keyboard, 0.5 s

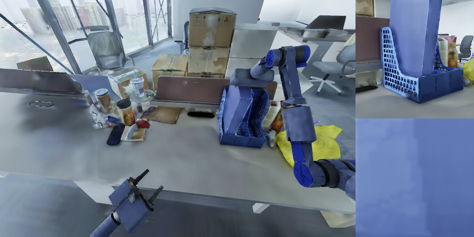R 324 363 651, 10 72 69, 99 0 -14, 54. L -96 534 246, 70 -28 66, 69 0 -73, 82. Base. Camera 741, 0 67 74, 100 0 0

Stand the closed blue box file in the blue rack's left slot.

R> d3 f20 w17 k4 x40
